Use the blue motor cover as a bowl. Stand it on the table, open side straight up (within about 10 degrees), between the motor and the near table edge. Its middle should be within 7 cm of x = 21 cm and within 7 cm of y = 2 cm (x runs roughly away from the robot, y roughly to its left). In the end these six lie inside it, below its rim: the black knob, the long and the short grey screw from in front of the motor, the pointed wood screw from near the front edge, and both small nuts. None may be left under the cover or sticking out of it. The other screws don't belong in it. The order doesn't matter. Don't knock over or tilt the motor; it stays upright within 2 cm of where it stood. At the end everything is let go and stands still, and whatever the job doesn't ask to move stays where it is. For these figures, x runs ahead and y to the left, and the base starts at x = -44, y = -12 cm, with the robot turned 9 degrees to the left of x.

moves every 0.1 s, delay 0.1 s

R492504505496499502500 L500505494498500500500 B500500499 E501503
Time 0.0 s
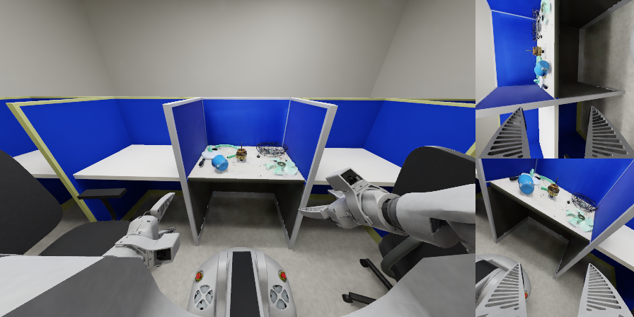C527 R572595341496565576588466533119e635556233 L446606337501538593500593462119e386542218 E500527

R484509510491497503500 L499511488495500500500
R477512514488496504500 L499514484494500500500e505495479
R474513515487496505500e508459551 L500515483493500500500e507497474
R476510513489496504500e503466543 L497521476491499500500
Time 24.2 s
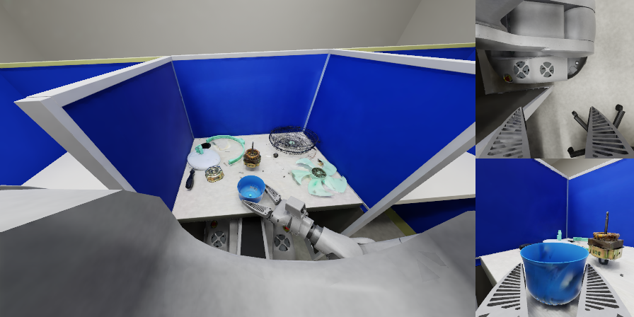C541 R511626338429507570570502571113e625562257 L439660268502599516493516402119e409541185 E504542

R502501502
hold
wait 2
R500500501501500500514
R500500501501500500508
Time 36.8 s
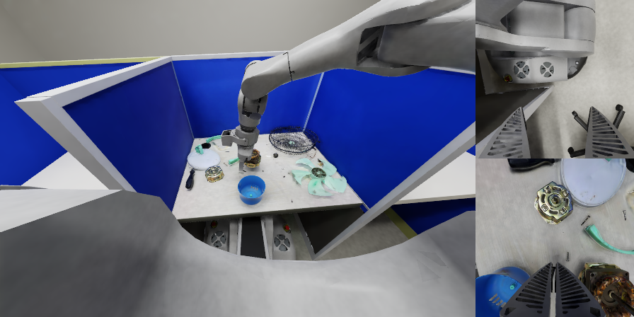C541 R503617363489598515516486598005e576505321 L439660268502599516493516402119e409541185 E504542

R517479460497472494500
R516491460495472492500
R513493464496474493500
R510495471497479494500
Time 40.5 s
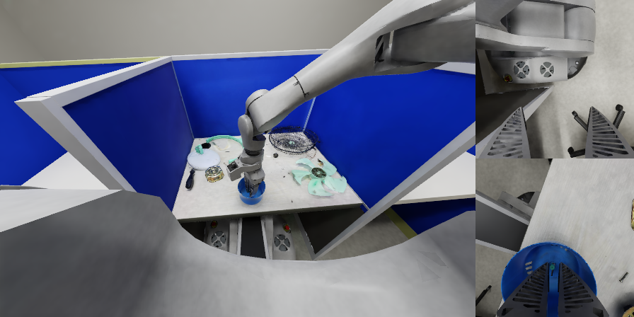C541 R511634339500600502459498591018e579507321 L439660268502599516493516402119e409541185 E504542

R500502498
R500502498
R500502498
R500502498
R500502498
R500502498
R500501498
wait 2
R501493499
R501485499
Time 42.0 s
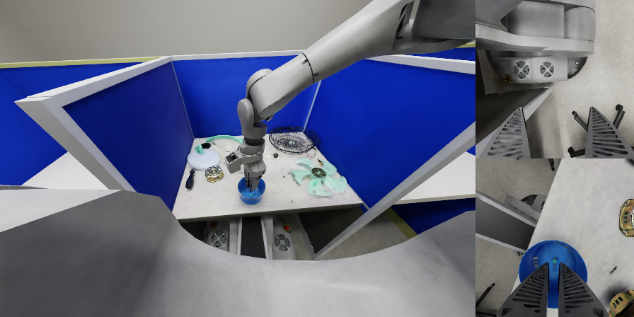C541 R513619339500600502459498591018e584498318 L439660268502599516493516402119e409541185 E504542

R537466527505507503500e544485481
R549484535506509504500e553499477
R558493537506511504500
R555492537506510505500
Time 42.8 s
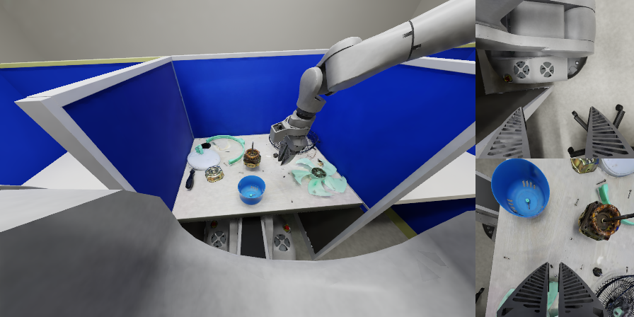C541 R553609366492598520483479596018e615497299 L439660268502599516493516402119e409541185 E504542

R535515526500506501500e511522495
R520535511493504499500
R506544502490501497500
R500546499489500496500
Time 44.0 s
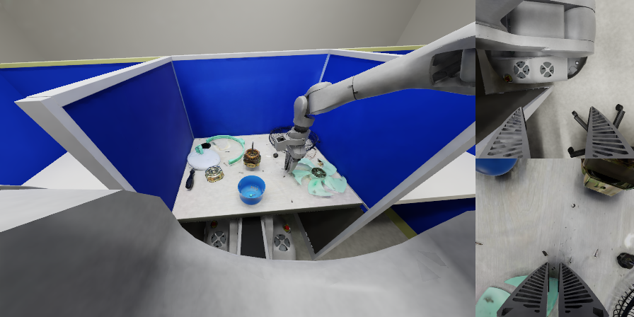C541 R563635373500600501489499599018e606515310 L439660268502599516493516402119e409541185 E504542

hold
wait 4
R502502500
R503504499
R503506499
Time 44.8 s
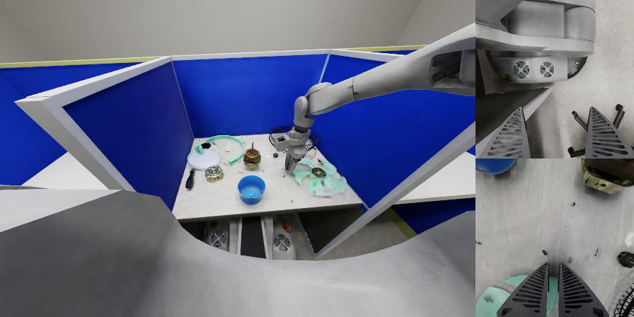C541 R564636373500600501489499599018e606515310 L439660268502599516493516402119e409541185 E504542

R503508500
R502508500
R500507499
R500505499
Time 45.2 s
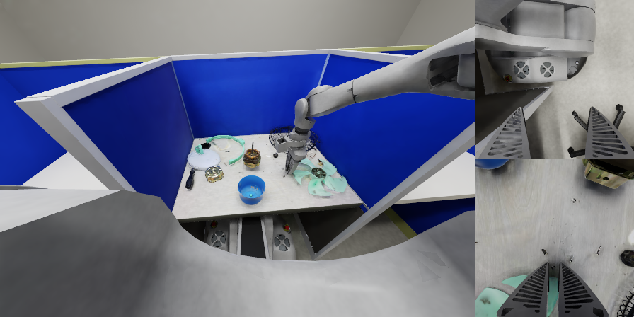C541 R565638373500600501490499599018e606516310 L439660268502599516493516402119e409541185 E504542

R500504499
R499503499
R499502499
R500502499
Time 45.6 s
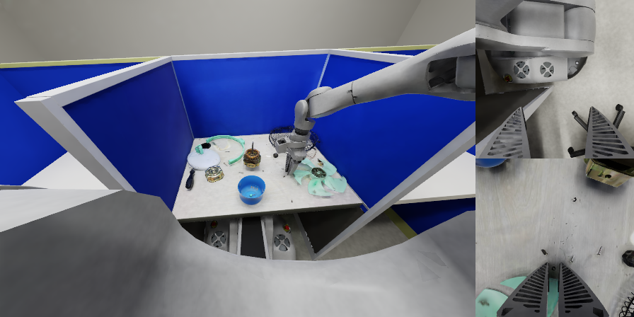C541 R565638373500600501490499599018e606517310 L439660268502599516493516402119e409541185 E504542

R500502499
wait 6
R499501500
hold
hold
hold
hold
R500501500500500500495
R500501500500500500495
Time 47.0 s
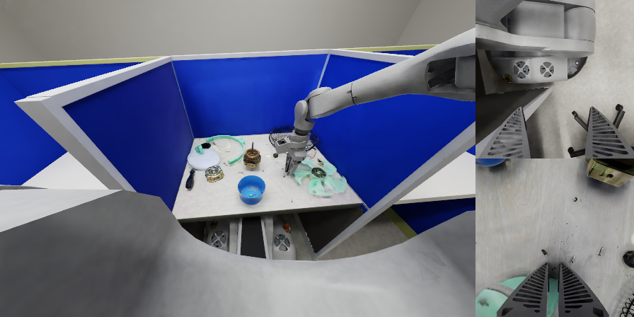C541 R565639373500600501489499599017e606517310 L439660268502599516493516402119e409541185 E504542

R500501499500500500495
R500501499500500500495
R500501499500500500495
R500501499500500500495
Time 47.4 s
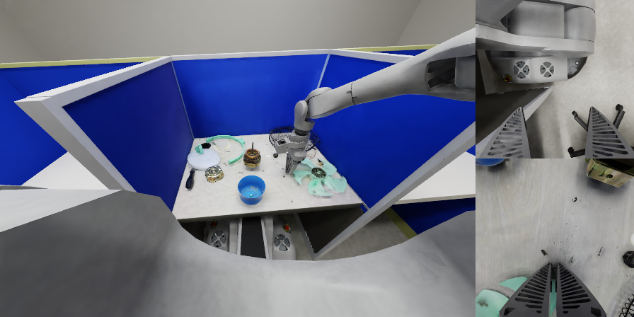C541 R565639373500600501489499599007e606517310 L439660268502599516493516402119e409541185 E504542

R500501499500500500495
R500500499500500500495
R500500499500500500495
R500500499500500500508
hold
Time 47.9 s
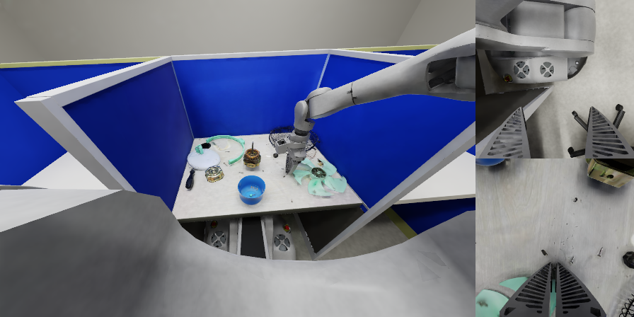C541 R565639373500600502489498599007e606517310 L439660268502599516493516402119e409541185 E504542

hold
hold
hold
R497493499
R494487500
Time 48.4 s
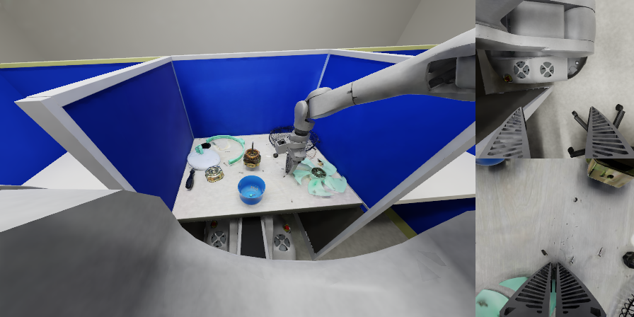C541 R564638373500600501488499599007e608515309 L439660268502599516493516402119e409541185 E504542

R496469501505501502500
R496454502509501505500
R493441499512500506500
R489437495513499505500
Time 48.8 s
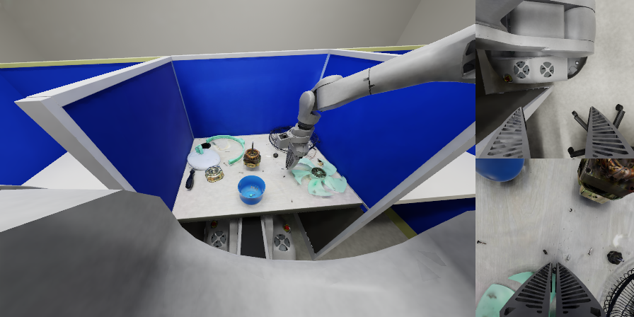C541 R562624373495599512487488598007e612509305 L439660268502599516493516402119e409541185 E504542

R471457481506496502500
R456478470499494500500e491493507
R446491465496491498500e478498521
R447500459494491496500
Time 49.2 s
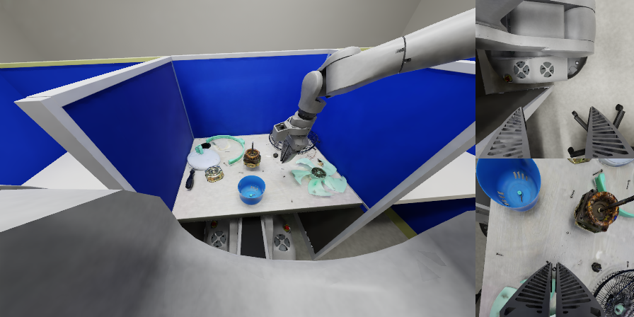C541 R546611364493599515480484597007e612502303 L439660268502599516493516402119e409541185 E504542

R446501458494491496500
R446500460494490496500
R451500464494491496500
R455500466495492497500
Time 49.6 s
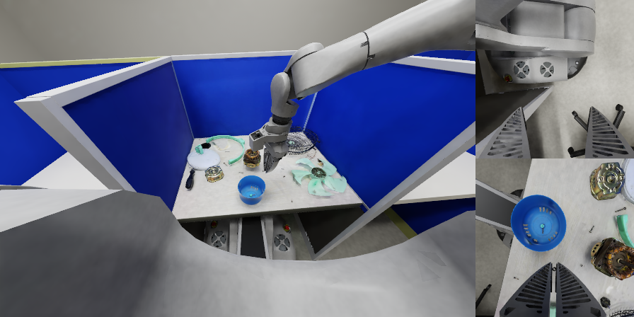C541 R525611349497600507466493594007e599501313 L439660268502599516493516402119e409541185 E504542

R464500473496494498500e468506515
R473500479497496498500e474507512
R481500485498497498500
R485499488498498498500
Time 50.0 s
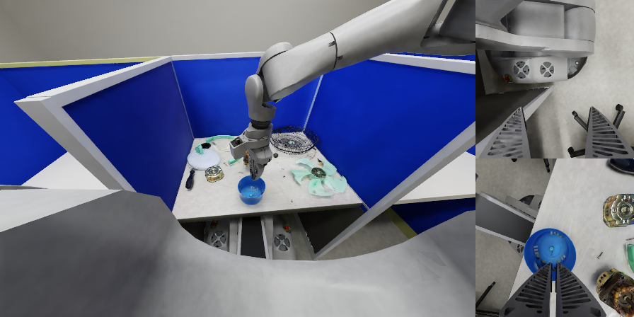C541 R513611341499600503459497591007e588502318 L439660268502599516493516402119e409541185 E504542

R491499492
R497499496
R499499497
R499499497
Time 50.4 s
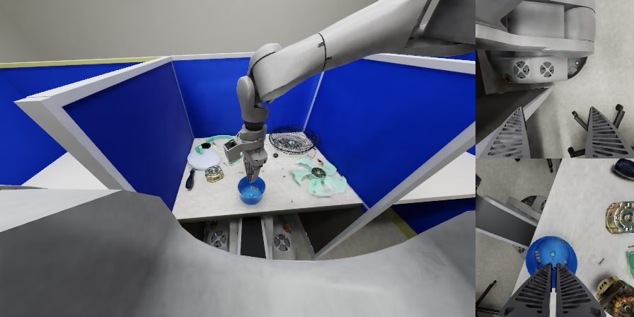C541 R511611339500600502459498591007e584503319 L439660268502599516493516402119e409541185 E504542

R499499498
R500498498
R500498498
R500499498
R499498498
R499498498
R500498498
R500498498
R499499498
R499499498
R500498498
R500498498
R499498498
R499498498
R500498498
R500498498
R499498498
R499498498
R500498498
R500498498
R499498498
R499506498
R500514498
R501531497
R501543498
R501544497
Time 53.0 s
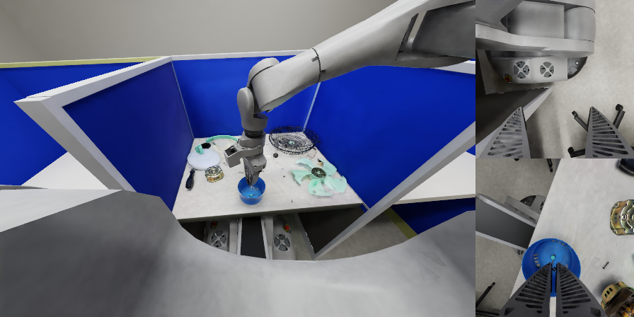C541 R511622339499600502459498591007e584509320 L439660268502599516493516402119e409541185 E504542

R501538497
R500527497
R499519497
R499509499500499501514
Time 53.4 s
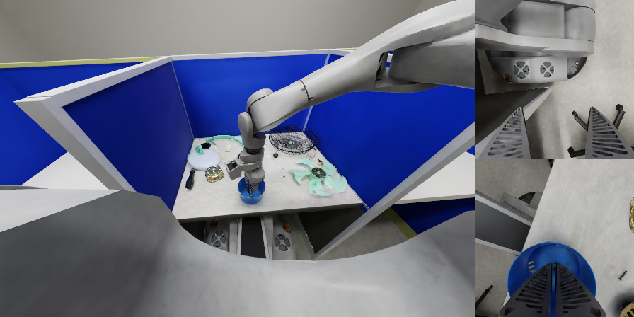C541 R511634338500600502459499591007e583517321 L439660268502599516493516402119e409541185 E504542

R499503499500499501513
R500500500500500500507
hold
hold
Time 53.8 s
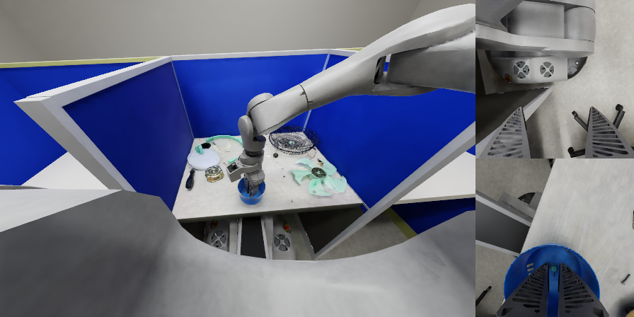C541 R511634338499600502458498591019e583517321 L439660268502599516493516402119e409541185 E504542

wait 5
R500492499
R500485499
R499466500
R499453501
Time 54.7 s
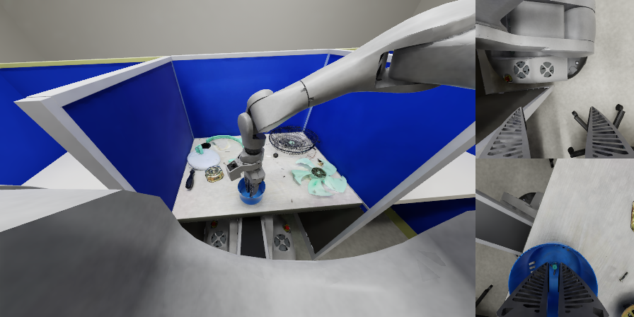C541 R511626337500600501459499591019e583511320 L439660268502599516493516402119e409541185 E504542

R492448513505493501500
R486449522509485501500
R477466532513477501500
R473483536515473501500
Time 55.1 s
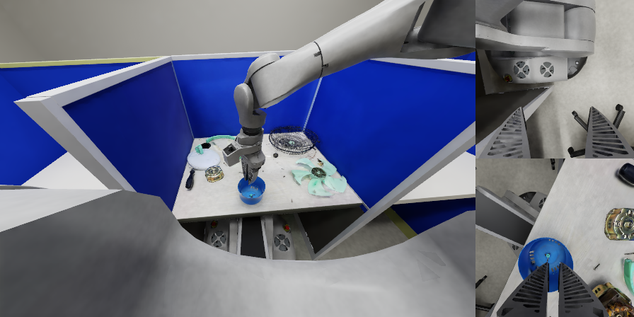C541 R506611347498599514439487578019e583501319 L439660268502599516493516402119e409541185 E504542

R476495538514472500505
R477497542514472501505
R484503549512474501513
R492509554510476500511
